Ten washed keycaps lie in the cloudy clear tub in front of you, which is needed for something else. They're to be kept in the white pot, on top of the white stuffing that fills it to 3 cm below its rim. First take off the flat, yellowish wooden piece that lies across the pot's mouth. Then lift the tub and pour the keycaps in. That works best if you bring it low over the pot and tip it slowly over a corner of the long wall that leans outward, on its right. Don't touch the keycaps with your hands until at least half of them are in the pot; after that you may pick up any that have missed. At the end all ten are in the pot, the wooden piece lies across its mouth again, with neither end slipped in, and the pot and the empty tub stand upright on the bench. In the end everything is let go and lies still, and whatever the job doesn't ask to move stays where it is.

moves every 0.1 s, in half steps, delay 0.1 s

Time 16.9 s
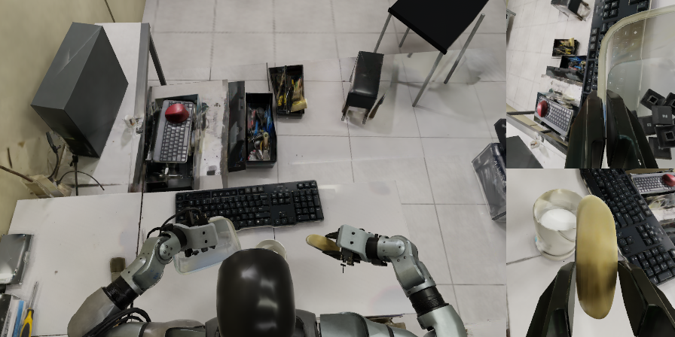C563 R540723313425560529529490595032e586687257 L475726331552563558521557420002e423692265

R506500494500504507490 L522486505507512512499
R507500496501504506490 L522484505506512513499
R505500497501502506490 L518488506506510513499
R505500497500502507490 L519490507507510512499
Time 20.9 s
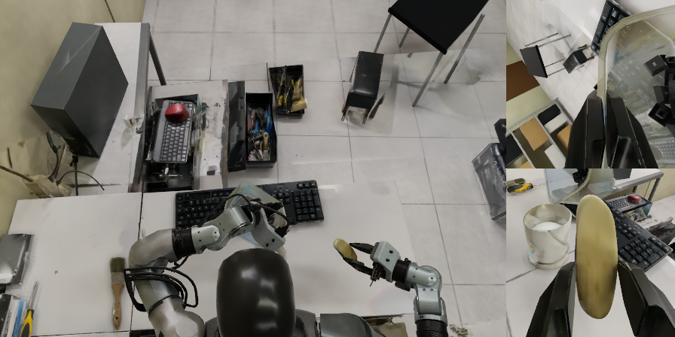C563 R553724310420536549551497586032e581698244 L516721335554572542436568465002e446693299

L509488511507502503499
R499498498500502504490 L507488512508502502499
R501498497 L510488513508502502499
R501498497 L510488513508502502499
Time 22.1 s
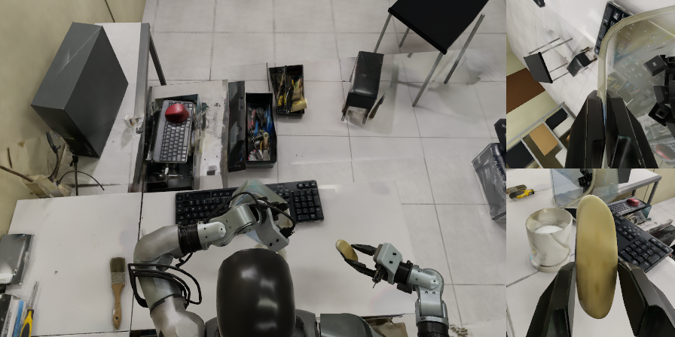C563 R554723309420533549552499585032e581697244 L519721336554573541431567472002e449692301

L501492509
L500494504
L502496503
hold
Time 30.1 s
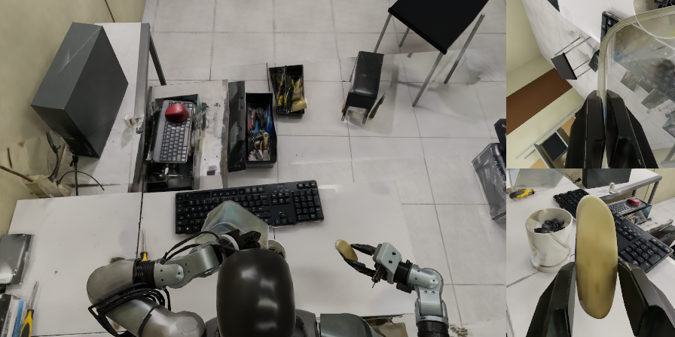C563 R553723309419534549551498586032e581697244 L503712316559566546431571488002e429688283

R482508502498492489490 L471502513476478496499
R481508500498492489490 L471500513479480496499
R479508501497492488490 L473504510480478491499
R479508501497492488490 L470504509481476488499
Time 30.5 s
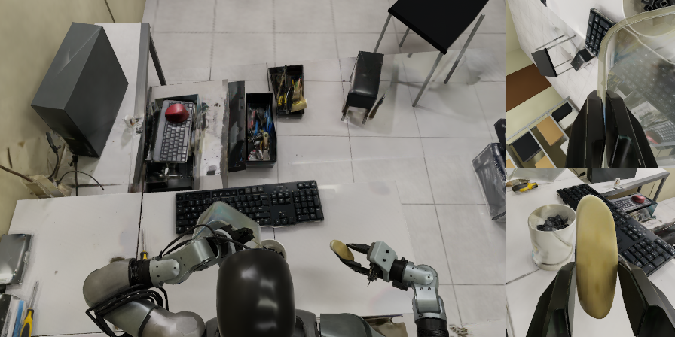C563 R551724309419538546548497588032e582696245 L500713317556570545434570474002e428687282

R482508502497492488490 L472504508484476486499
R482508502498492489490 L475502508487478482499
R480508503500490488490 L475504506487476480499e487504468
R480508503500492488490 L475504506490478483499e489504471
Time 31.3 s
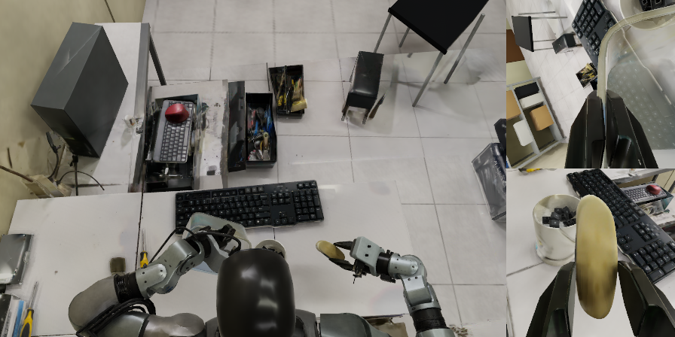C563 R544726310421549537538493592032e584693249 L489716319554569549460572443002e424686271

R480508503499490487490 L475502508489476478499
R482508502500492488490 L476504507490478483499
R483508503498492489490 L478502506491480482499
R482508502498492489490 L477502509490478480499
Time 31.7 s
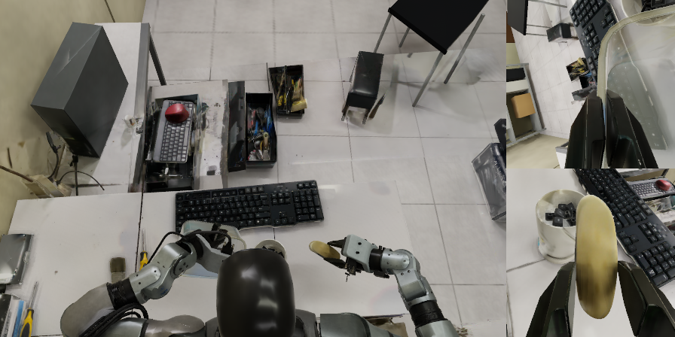C563 R541727310422553533534492594032e585691252 L486718319554567551473571435002e423683266

R483508503500492488490 L474508507488478481499
R484508501498492489490 L482504509492480479499
R485508502500492488490 L479508508491478482499
R483508503499492487490 L476512507490476480499
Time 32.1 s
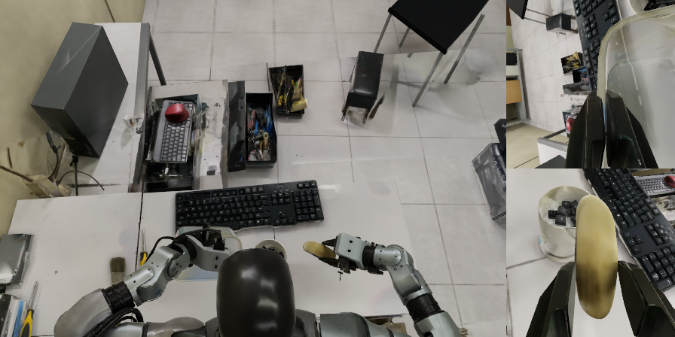C563 R538728310424558529529491595032e585690255 L482720320553566553488568428002e423678263

R485508502500494488490 L475516508488478481499
R485508502498494489490 L474522507488478481499
R485508502498494489490 L476520507490478480499
R489506502499494491490 L480516505491482485499
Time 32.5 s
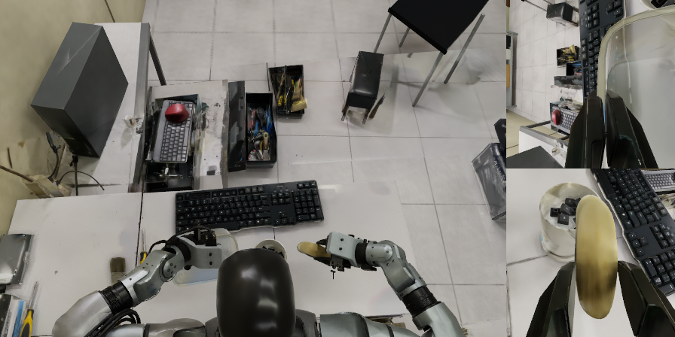C563 R535729311427563525524490597032e586689259 L477724321551565556506563423002e424675261

R488508500499494491490 L481516507491482485499
R488506503499494491490 L478518506491480485499
R486506504500492488490 L475522506490478483499
R491508501499496491490 L482516504491482485499
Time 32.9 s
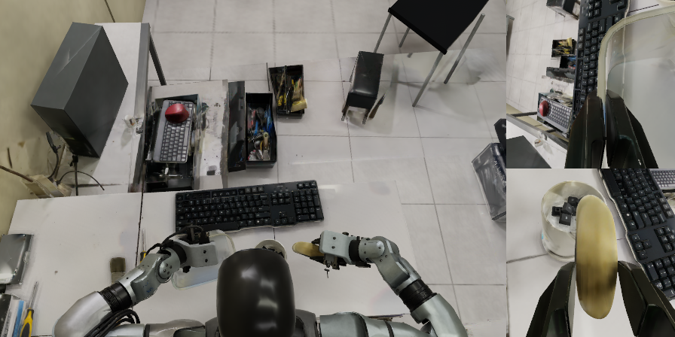C563 R533729311428566522520489597032e586688262 L474727321550564558517559421002e424674261

R490508499499496491490 L480516505491482485499
R488508503499494491490 L477518505491480485499
R486506504500492488490 L475522506490478483499
R491508501499496491490 L480516505492482484499
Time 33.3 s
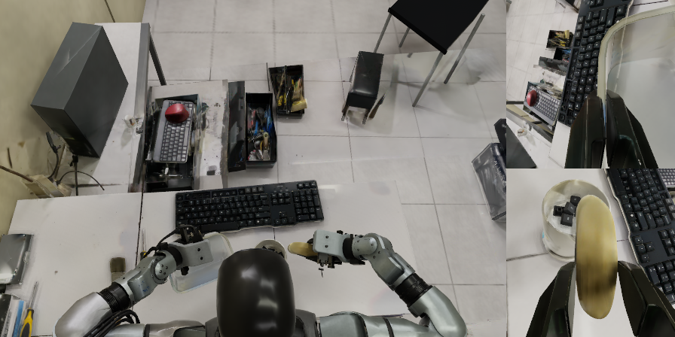C563 R530730311431569519516489598032e585687265 L471731322549564559529552420002e424675261

R490510499498496489490 L480516505492482484499
R488508503499494491490 L477516505492480484499
R486506504500492488490 L474520507490476483499
R494510501498496489490 L480514505493480485499
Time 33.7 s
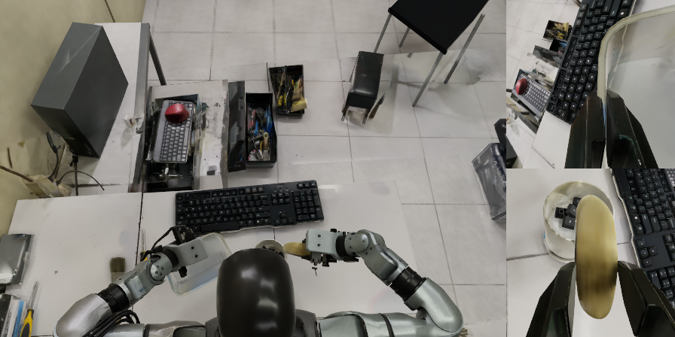C563 R528731312433572516512489599032e585687269 L467734322547564561541545421002e424676261

R489508502498494489490 L482514504494476487499
R486510504499492487490 L478518502493470485499
R486508504500492488490 L481516500494472487499
R488512500498492485490 L482516497495466489499
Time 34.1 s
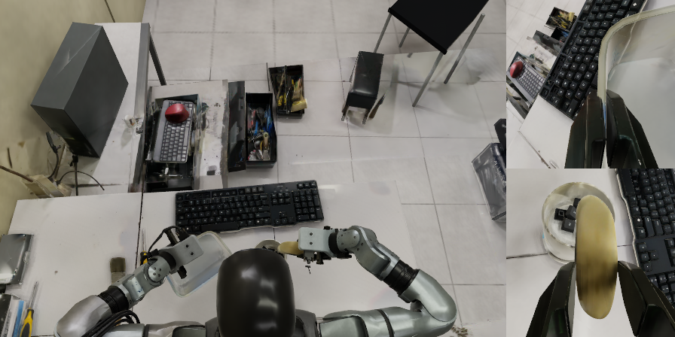C563 R525731312436576513507489599032e584689274 L464737323542563565554539426002e423678261

R485512502498492485490 L483514496496460490499
R478510506499490484490 L485518491495456489499
R480514505498490482490 L483520487495454489499
R482514504499490479490 L483520487495452489499
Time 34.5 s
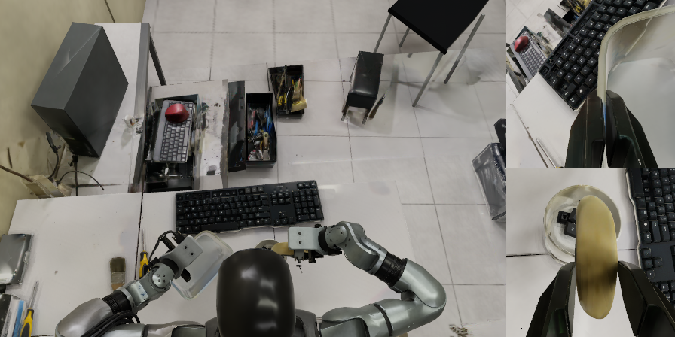C563 R521732312441580508501490600032e581691281 L461740322530563572571536439002e423680261

R482514504499490479490 L483520487495452489499
R483512506499490479490 L483520487495452491499
R481512507500490481490 L480520486495452491499
R483512510500490481490 L482522483495454491499
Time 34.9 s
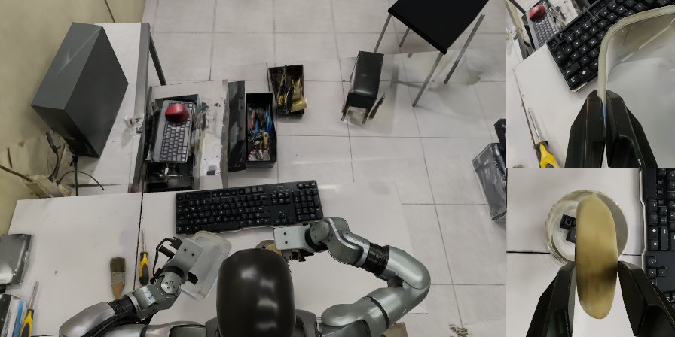C563 R516734312449586502492492599031e576692289 L458743320513563577587531461002e422686260

R481510512500490481490 L481520484495452491499e502552487
R480508513500490481490 L481522484495452491499e506556487
R480508513501490483490 L479516489498454492499
R488506512502494487490 L483504499500470496499
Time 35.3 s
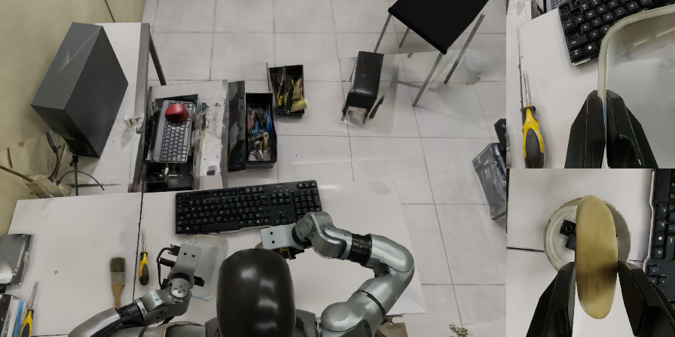C563 R512736312458591496483496598031e569692297 L455748317492565576596526488002e423695259

R496504512504498491490 L488512496498480497499
R496500512506498494490 L489516497499484498499
R492496514507498496490 L492520498499486498499
R492494514507498496490 L491520496499488498499
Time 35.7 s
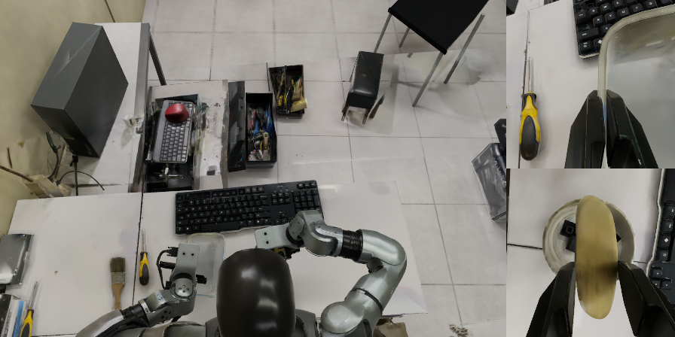C563 R511737312462592495481498598031e566692299 L454750317487566574597524496002e424700259

R492494514507498496490 L492518498499490498499
R492494514507498496490 L492516498501490497499
R492494514505498497490 L493516497501490497499
R492494514506498499490 L492514498502490499499
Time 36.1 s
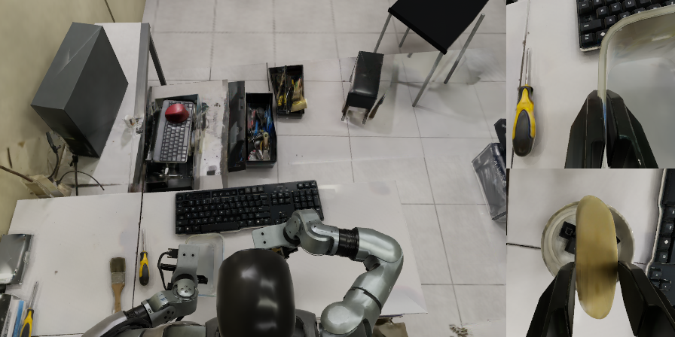C563 R510738312464593494480499598031e565692300 L453752316484566573597523500002e425703258

R494494513506498499490 L494512499499492498499
R492494514508496498490 L493510497499492498499
R492492514508496498490 L495510496499492498499
R492494514508498498490 L497512495499494498499
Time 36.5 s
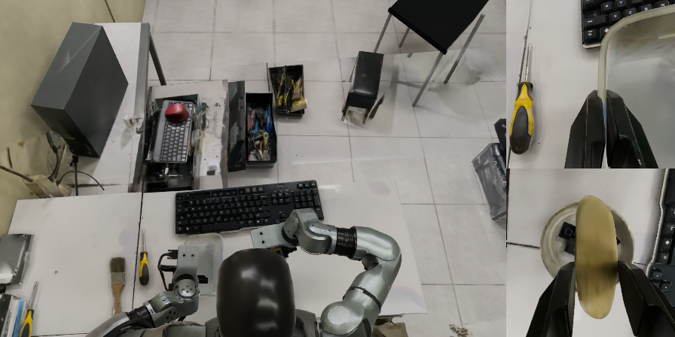C563 R510738313465594493479499598031e564692301 L453754316481566572597523504002e426705258

R494494513506498499490 L496512498
R492494514506498499490 L494510499
R492492514508498498490 L496510498
R490492513508496498490 L499510498
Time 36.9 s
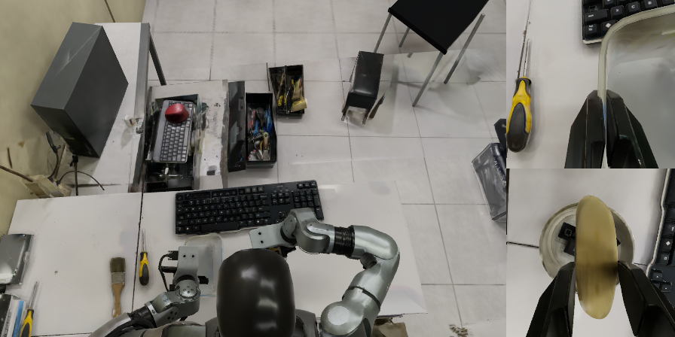C563 R509738313466594493479500598031e563691302 L452756316480566572597524505002e426706258

R492492514508498498490 L499510498
R492494514506498499490 L499510498
R492492514508498498490 L497510499
R492492514508496498490 L499512498501496497499
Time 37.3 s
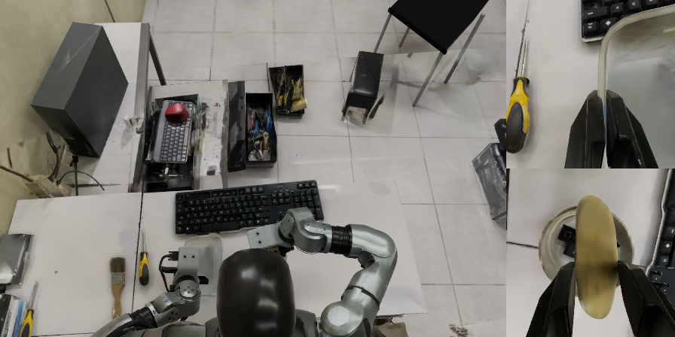C563 R509738313467594492477500597031e562691302 L452757316480566572597524505002e427707258

R492492514508498498490 L499508498
R494494513506498499490 L499504498
R494492513507498500490 L496502498
R495492515507500500490 L496502498
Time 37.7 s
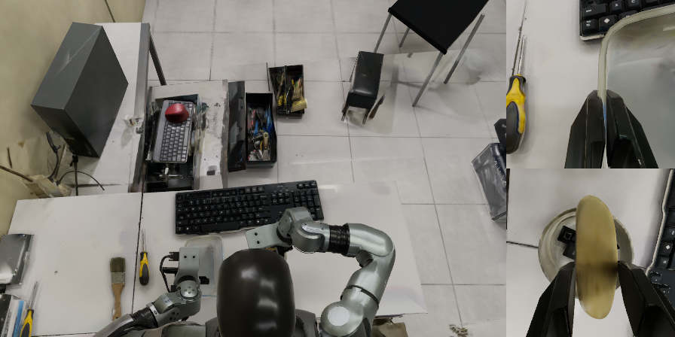C563 R508739313468595492477501597031e561691303 L453758316480566572597523506002e427708257

R495490515507500500490 L496502498
R497492511507500500490 L496502498
R499496506
R498498504
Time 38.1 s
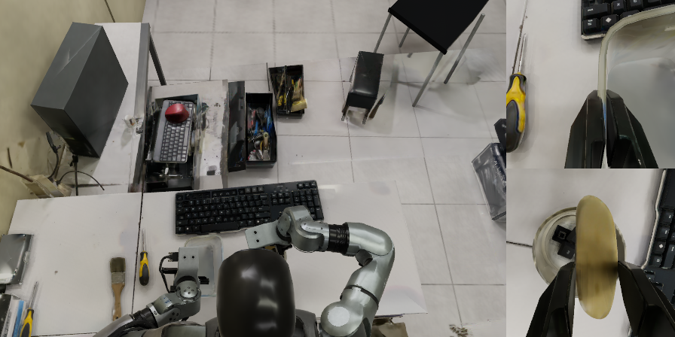C563 R508738314469595494476498597031e560691303 L452758316479566572597523507002e427707257

hold
hold
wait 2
R500502500 L500500500500500500532
R500506500 L500500500500500500532
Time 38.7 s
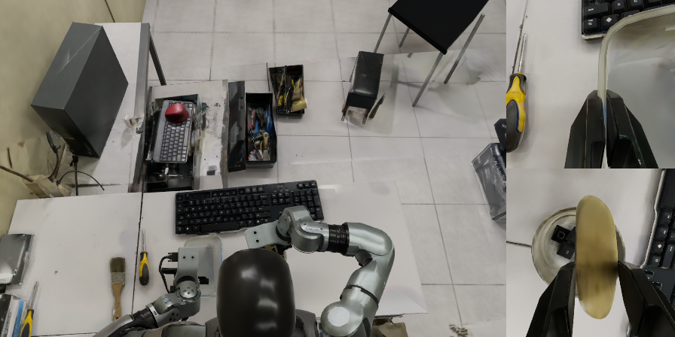C563 R508738314469595495476498597031e560691303 L452758316479566572597523507010e427707257

R500510500 L502502499499500498523
R502512499 L502502499499500498505
R502512499
R502512496
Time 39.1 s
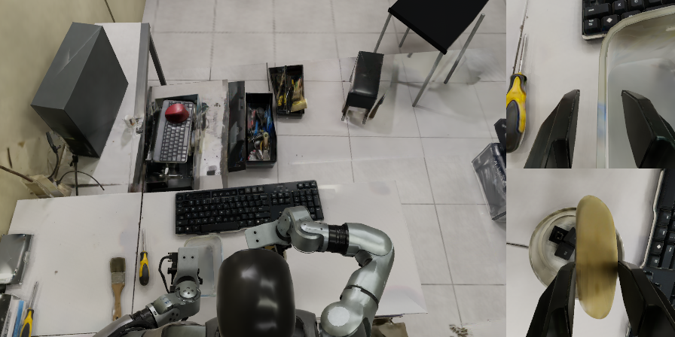C563 R508738314468595495476497597031e560691303 L452758316479566572597523507032e427707257

R502514496
R502514496
R502514496
R502512496
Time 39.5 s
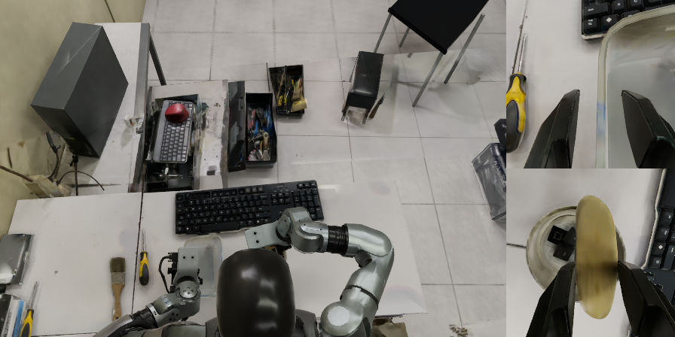C563 R508740315468595495476497597031e560692303 L452758316480566572597522507032e427707257

R502512496
R502512496
R502514496
R502512496
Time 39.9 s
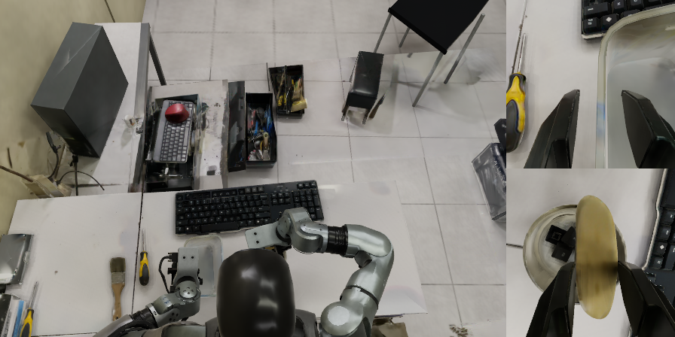C563 R508741315468595495476497597031e560693303 L452758316480566572597522507032e427707257

R502508496
R502506496
R501506494
R502506496
R502506496
R502504496
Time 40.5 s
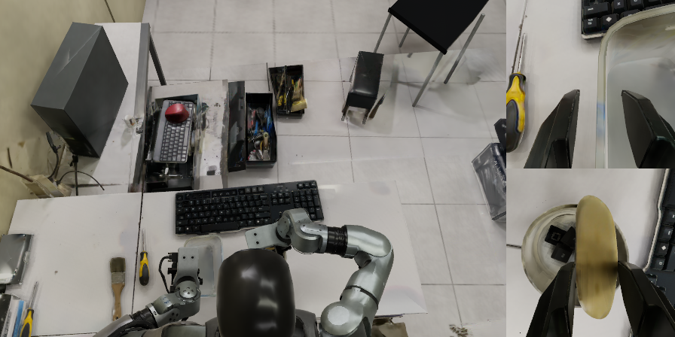C563 R508742314468595495476497597031e560693303 L452758316480566572597522507032e427707257

hold
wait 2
R500500500500500500514
R500500500498500501514
R500500500500500500512
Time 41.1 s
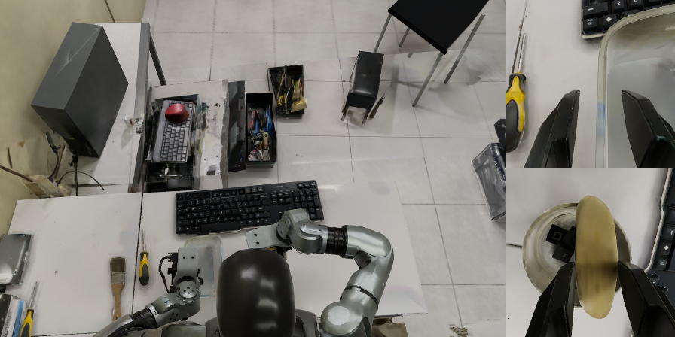C563 R508742314468595495476498597037e561693303 L452758316480566572597522507032e427707257

hold
hold
hold
hold
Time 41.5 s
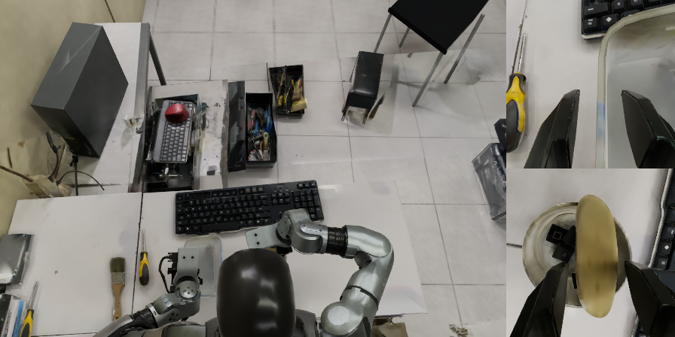C563 R508743314469595494476498597044e561693303 L452758316480566572597522507032e427707257

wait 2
R500488500 L501488502
R502476499 L502478503
R503468501 L502470503
R504466500 L502470503
R505466497 L502468503
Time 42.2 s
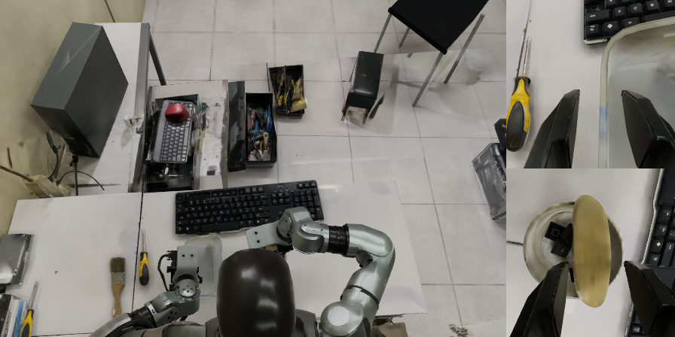C563 R509739315469595497476496597044e561691303 L452755316480566572597522507032e426706258

R505464497 L503466505
R505464497 L501466506
R503468498 L500472504
R506470499 L500474504
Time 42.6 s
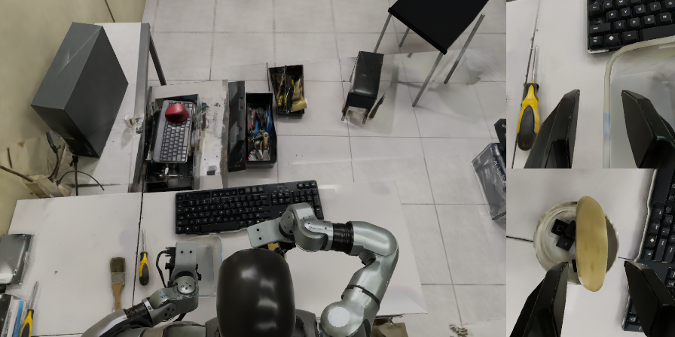C563 R510733315469595497476496597044e562688303 L452750317480566572597522507032e425702259

R509468499 L500474504
R509468499 L499474506
R503478498 L499482503
R501490497 L499490503
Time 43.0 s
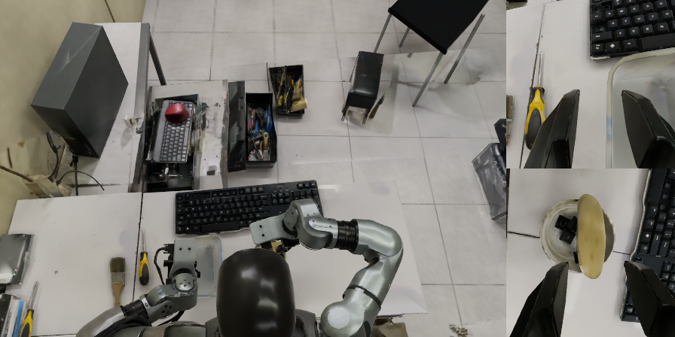C563 R511728315469595496476496597044e563685303 L452746318480567572597522507032e424700260

R499496498 L501494502
L498496501
L498496501
L499496503
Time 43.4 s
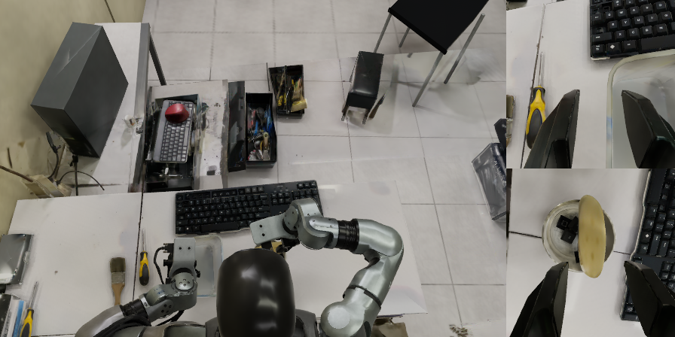C563 R511728315469595496476496597044e563684303 L452746318480567572597522507032e424699260

hold
hold
hold
hold
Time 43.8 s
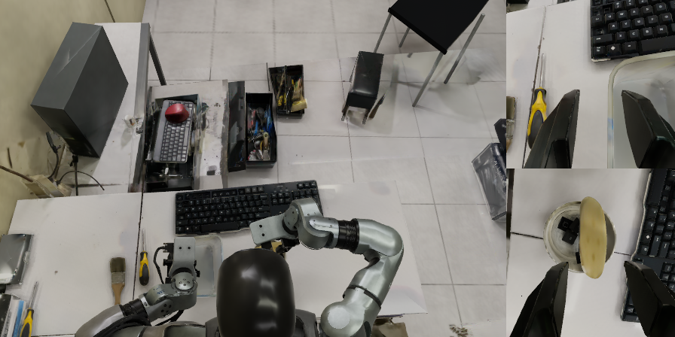C563 R511727315468595496476496597044e563684303 L452745318480566572597522507032e424699260

hold
hold
hold
hold
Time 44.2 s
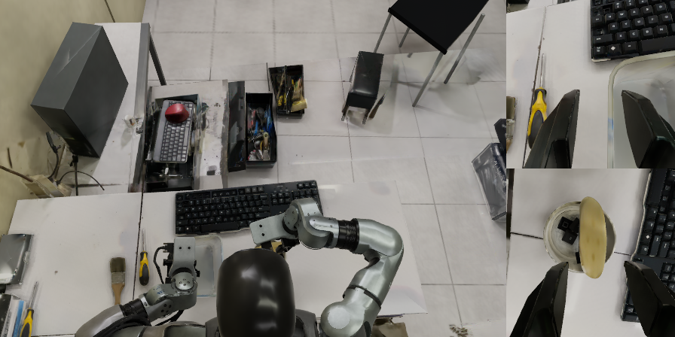C563 R511727315468595496476496597044e563684303 L452745318480566572597522507032e424699260

hold
hold
hold
hold
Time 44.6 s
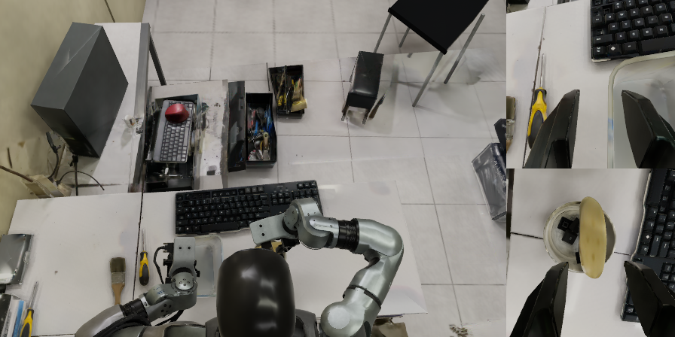C563 R511727315468595496476496597044e563684303 L452745318480566572597522507032e424699260

hold
hold
hold
hold
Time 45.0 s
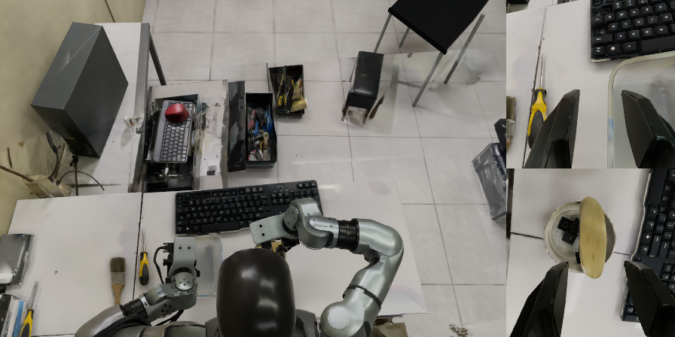C563 R511727315468595496476496597044e563684303 L452745318480566572597522507032e424699260

done
